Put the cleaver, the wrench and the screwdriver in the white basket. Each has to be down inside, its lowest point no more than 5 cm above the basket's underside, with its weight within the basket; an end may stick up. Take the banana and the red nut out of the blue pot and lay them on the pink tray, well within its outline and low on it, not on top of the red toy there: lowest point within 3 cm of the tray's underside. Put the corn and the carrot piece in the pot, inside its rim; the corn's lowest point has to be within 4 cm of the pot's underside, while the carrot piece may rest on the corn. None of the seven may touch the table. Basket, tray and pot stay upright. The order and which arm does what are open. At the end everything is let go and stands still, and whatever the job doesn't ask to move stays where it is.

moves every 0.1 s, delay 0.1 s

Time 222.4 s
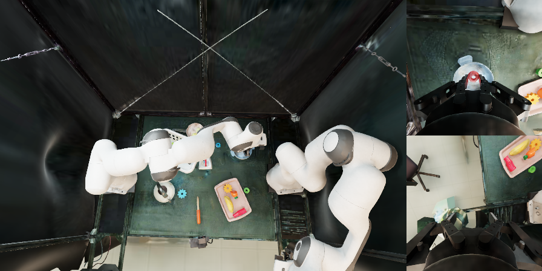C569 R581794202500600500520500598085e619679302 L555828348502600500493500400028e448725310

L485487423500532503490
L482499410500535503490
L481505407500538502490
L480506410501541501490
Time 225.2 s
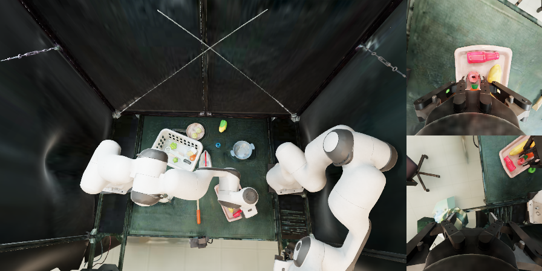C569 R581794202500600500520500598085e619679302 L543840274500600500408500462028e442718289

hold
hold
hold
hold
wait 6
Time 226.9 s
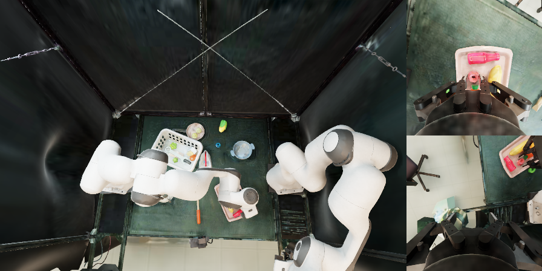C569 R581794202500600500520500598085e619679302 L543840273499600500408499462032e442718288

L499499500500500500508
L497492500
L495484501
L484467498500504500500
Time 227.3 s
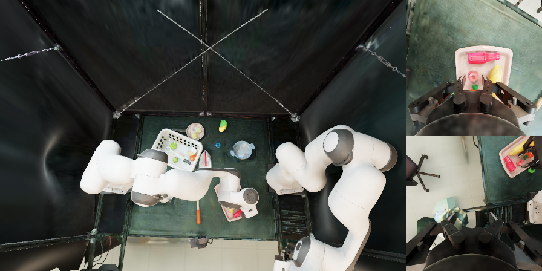C569 R581794202500600500520500598085e619679302 L543840273499600500408499462043e441717289

L473452496500507500500
L447455489500511500500
L423464484500513500500
L404481481501514500500
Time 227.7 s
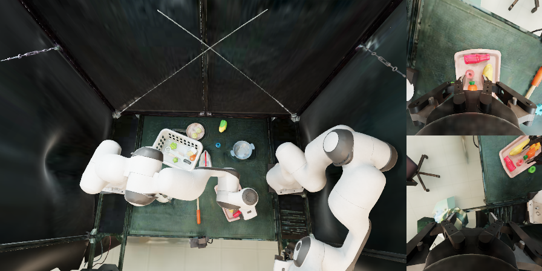C569 R581794202500600500520500598085e619679302 L536829270499600499405499468043e434709289

L395494479501515499500
L390502479501515498500
L390505481500514498500
L398508484500514498500
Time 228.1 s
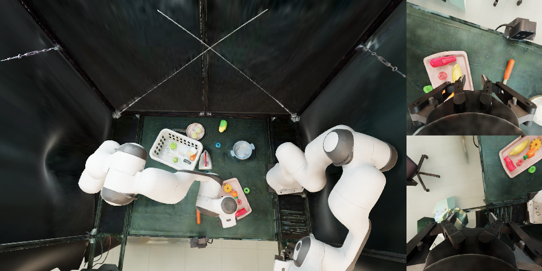C569 R581794202500600500520500598085e619679302 L509830261497600500402497481043e422697288

L408510487500514497500
L436513494500511497500
L460516500500507497500
L479511505500504497500
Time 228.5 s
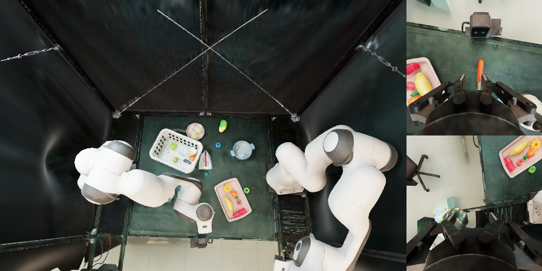C569 R581794202500600500520500598085e619679302 L487835256496600500400496491043e414691288

L488505507500503496500
L493501505500503497500
L495499503500503497500
L497498503500503497500
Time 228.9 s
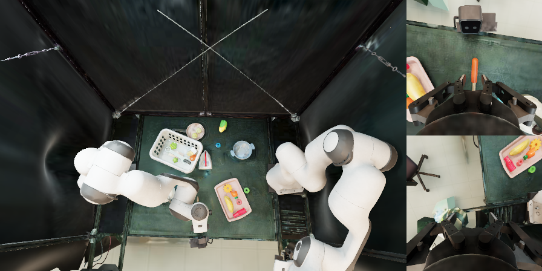C569 R581794202500600500520500598085e619679302 L485837257497600500400497491043e413691288

L497497502500503497500
L497497502500503497500
L497497502500502497500
L497497502
L497497502
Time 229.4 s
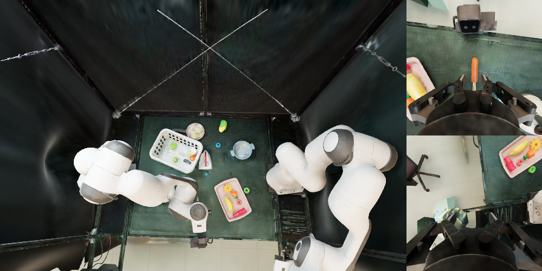C569 R581794202500600500520500598085e619679302 L485837258499600500400499494043e413690289

L498498501
hold
hold
hold
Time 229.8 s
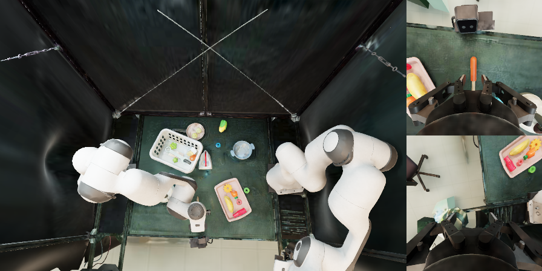C569 R581794202500600500520500598085e619679302 L484836258500600500400500494043e412689289

hold
hold
hold
hold
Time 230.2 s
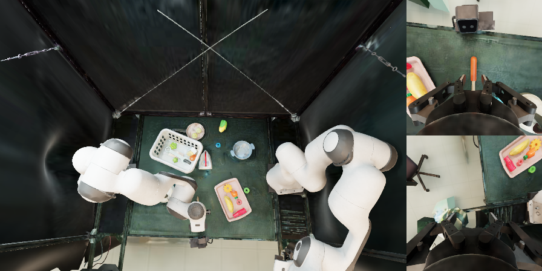C569 R581794202500600500520500598085e619679302 L484836258500600500400500493043e412690289

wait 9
L501508499500501500500
L501515499
L501520499
L501524499
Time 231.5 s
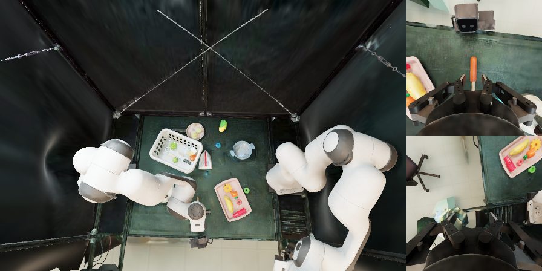C569 R581794202500600500520500598085e619679302 L484837258500600500400500493043e413690289

L502520499
L503515499
L504508498
L504503498
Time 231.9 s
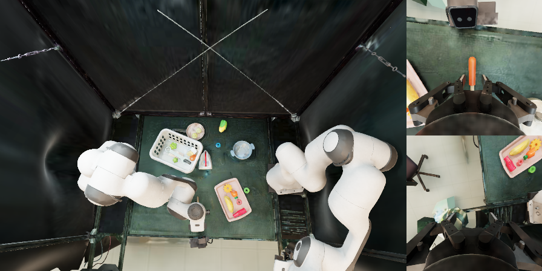C569 R581794202500600500520500598085e619679302 L484843258500600501400500494043e416693287

L504500498
L503499499
L502500499499501500460
L502500500499501500460
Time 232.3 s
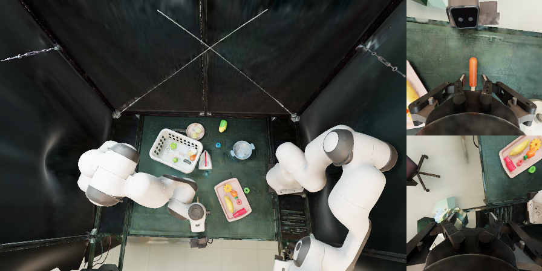C569 R581794202500600500520500598085e619679302 L484843258500600500400500494039e417693287

L501500500499501500461
L501500500500501500470
L500500500500501500478
L499501500500501500482
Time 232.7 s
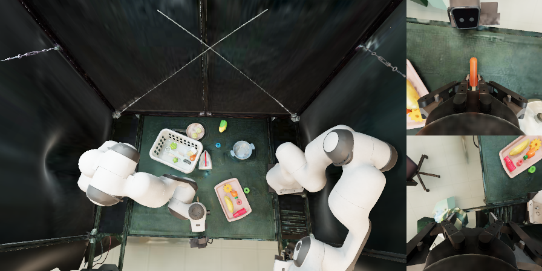C569 R581794202500600500520500598085e619679302 L485843258500600500400500494018e417693287

L499501500500500500482
L497493501500500500482
L495486502
L494465503500494500490
L493443504500489501490
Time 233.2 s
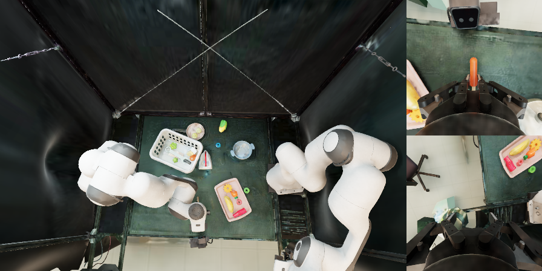C569 R581794202500600500520500598085e619679302 L485843258500600500400500495018e416692288

L490419512500478501490
L486402520500469501490
L478407540500458500490
L470419559500452500490
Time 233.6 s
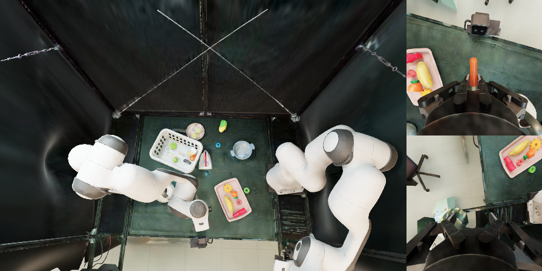C569 R581794202500600500520500598085e619679302 L487821261500600499405500470018e403685295

L461446579501450501490
L457469591501451501490
L453484596502453501490
L451490596501454501490
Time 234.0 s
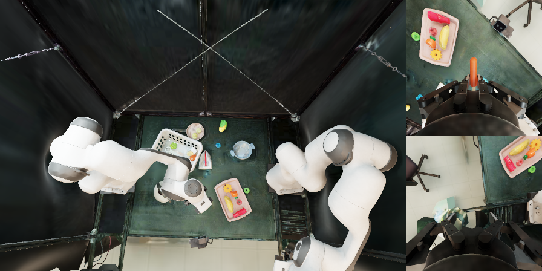C569 R581794202500600500520500598085e619679302 L481808284500600499430499429018e386679307

L449491593501455501490
L449490589501455501490
L448489587501456500490
L448489585501458500490
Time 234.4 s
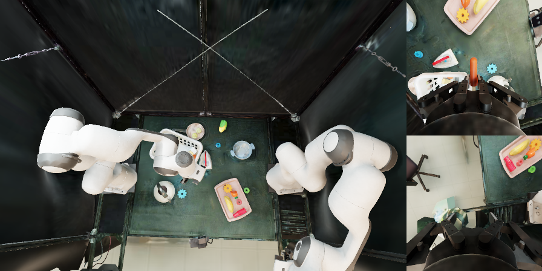C569 R581794202500600500520500598085e619679302 L470807313499600499468499405018e373678313

L451491585501461500490
L453493584500463500490
L458512575500461500490
L461529566500459501490
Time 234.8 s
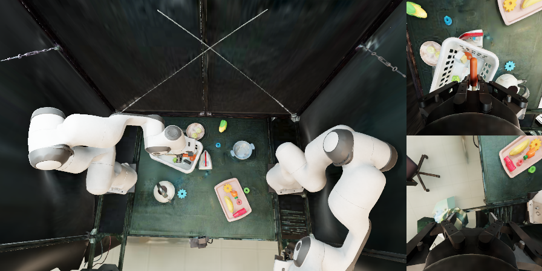C569 R581794202500600500520500598085e619679302 L459806340501600499506499400018e365678315

L472554540501470501490
L482574518501482502490
L489578502502491503490
L492576495501495504490
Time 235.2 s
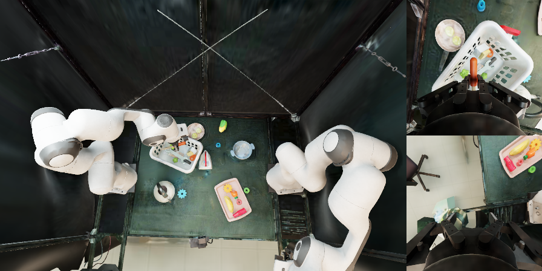C569 R581794202500600500520500598085e619679302 L452820351503600499530498405018e374679316

L494560494501498504490
L495545495501500503490
L495526496
L495512496
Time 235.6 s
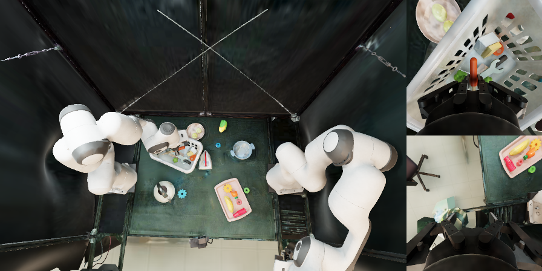C569 R581794202500600500520500598085e619679302 L450836350500600500531500405018e392680318

L498504496
L500500496
L500499495
L499499495
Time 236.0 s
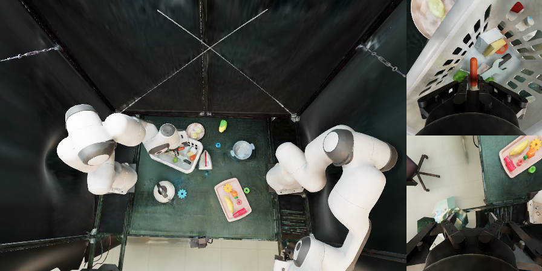C569 R581794202500600500520500598085e619679302 L449837350499600500531501405018e395681318

L499499495
L499499495
L499499495
L499499496
L498499497
L498499498
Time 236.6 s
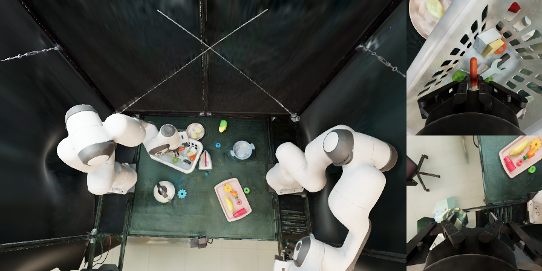C569 R581794202500600500520500598085e619679302 L450837349499600500530501405018e395681318

L498499498
L498499498
L499499498
hold
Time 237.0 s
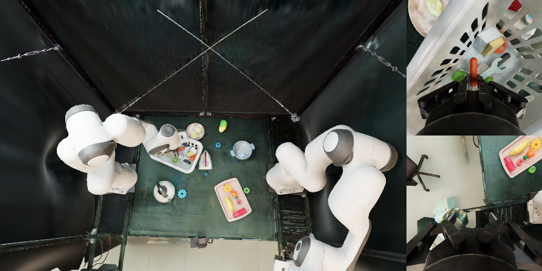C569 R581794202500600500520500598085e619679302 L449837349499600500531500405018e395681318

hold
hold
hold
hold
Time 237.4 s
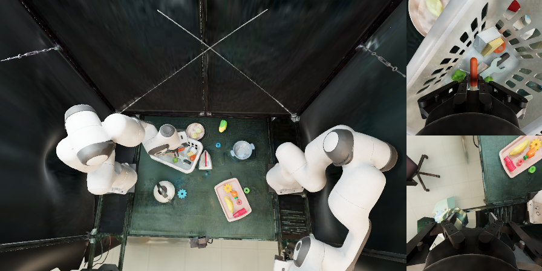C569 R581794202500600500520500598085e619679302 L449837349500600500531500405018e395681318

hold
hold
L500500500500500500514
L500500501500500500511
L500500501500500500511
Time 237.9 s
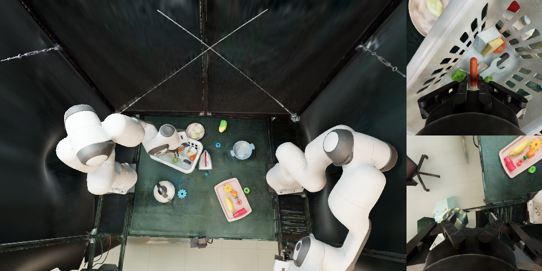C569 R581794202500600500520500598085e619679302 L449837349500600500531500405025e395681318

hold
L498494499
L496487498
L495469498
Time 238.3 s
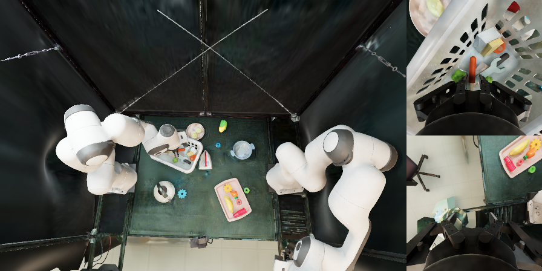C569 R581794202500600500520500598085e619679302 L449836349500600500532500405029e391680318

L494452498
L496432500499503500500
L496417503500505499500
L515422515501520498506
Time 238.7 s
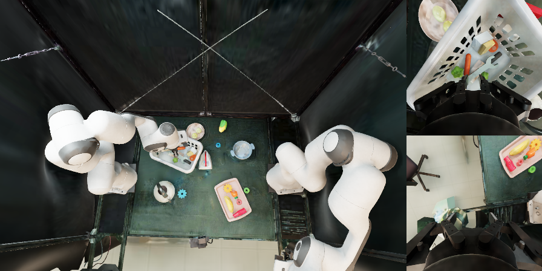C569 R581794202500600500520500598085e619679302 L449823347498600499529499404029e377679317

L532432526503533498506
L553456540504541500507
L568477548505542503500
L578496553505545505506
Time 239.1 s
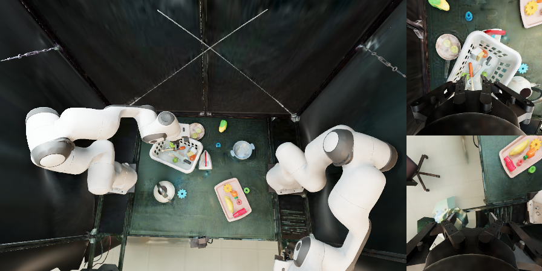C569 R581794202500600500520500598085e619679302 L461803354505600500497501400038e367679316

L584509556506547507500
L586516558507550508507
L587518560508552509500
L589517561508553509507
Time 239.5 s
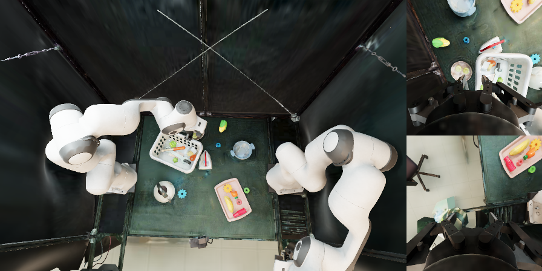C569 R581794202500600500520500598085e619679302 L483803367506600503452505412046e389681318

L590516561507554509500
L588522558506555508507
L585529556506556508500
L573548551505556509507
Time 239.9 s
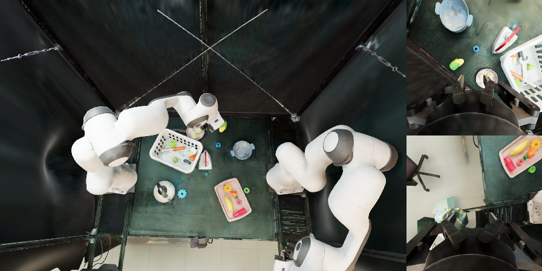C569 R581794202500600500520500598085e619679302 L507804381504600508414508450054e414690320

L562563545505555509500
L544573534503548509507
L530576525502541507500
L518562519502527505500
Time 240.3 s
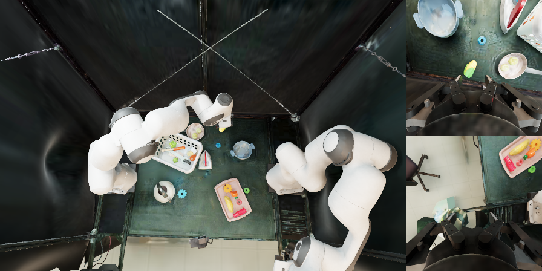C569 R581794202500600500520500598085e619679302 L521821389501599511400502497062e430703325

L510547515501516503500
L505527512501509501500
L502513509501506500500
L502505509500504500500
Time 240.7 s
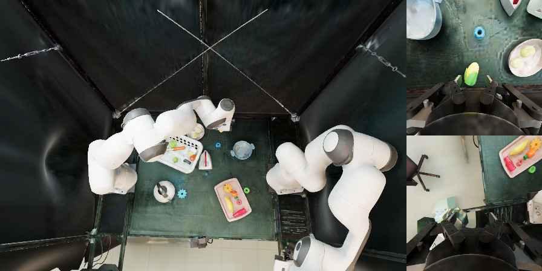C569 R581794202500600500520500598085e619679302 L522832390501599512400500508062e436710328

L501504508500503500500
L500504508500503500500
L500504508500503500500
L500504507500503500500
L500504507
L500504507
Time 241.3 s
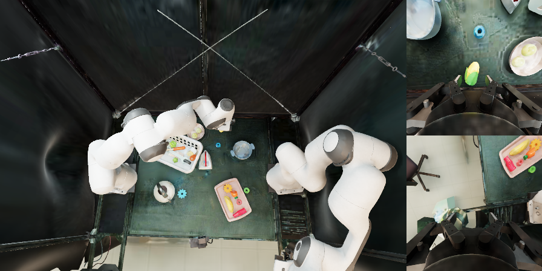C569 R581794202500600500520500598085e619679302 L522832391501599512400500510062e436710329

L500504506
L501503504
L502503502
L503503500
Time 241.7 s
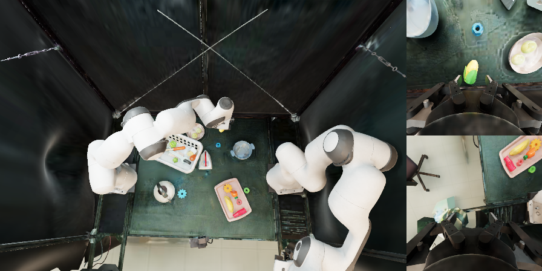C569 R581794202500600500520500598085e619679302 L522832393501599511401500511062e435710330

L502502500
hold
hold
hold
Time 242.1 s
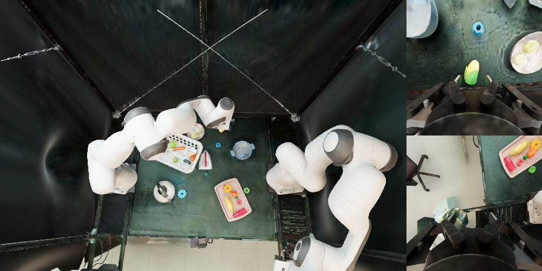C569 R581794202500600500520500598085e619679302 L522833392501599512401500512062e436711330

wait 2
L504503501500508500500
L508508502500517500500
L508517503500516500500
L507525504499510500500
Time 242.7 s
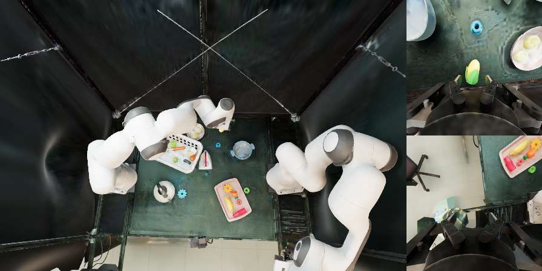C569 R581794202500600500520500598085e619679302 L524834393502599512402500522062e437712331

L504528504499505500500
L503527503
L503520501
L503512500
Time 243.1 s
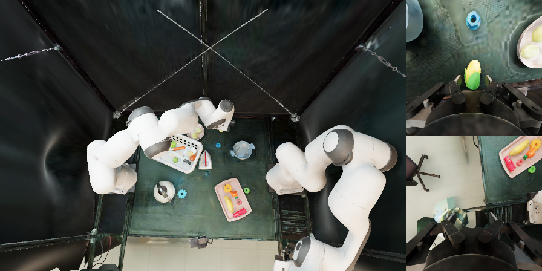C569 R581794202500600500520500598085e619679302 L524842394502599512403499525062e438716333

L503505499
L503500499
L502499499
L502499499
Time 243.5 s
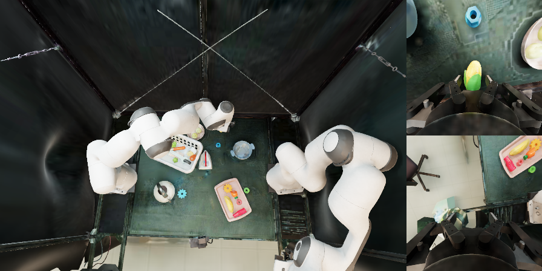C569 R581794202500600500520500598085e619679302 L524843394502599512403499525062e439717333

hold
hold
L500500498499501500460
L500500498500500500460
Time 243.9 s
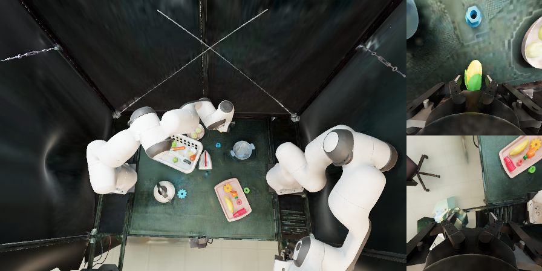C569 R581794202500600500520500598085e619679302 L524843394503599512404500526059e439717334

L500500498500500500460
L500499499500500500460
L500499499500500500460
L499500499500500500464
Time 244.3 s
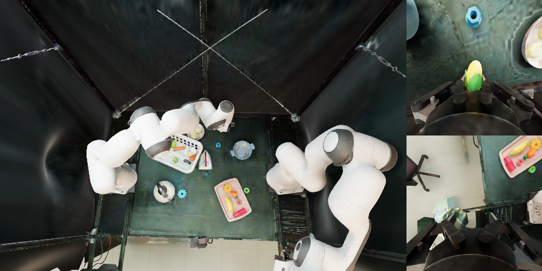C569 R581794202500600500520500598085e619679302 L524843394503599512404500526036e439717334

L499500499500500500464
L497493497500500500464
L494487495
L496469491499494500490
L498451486498489500490
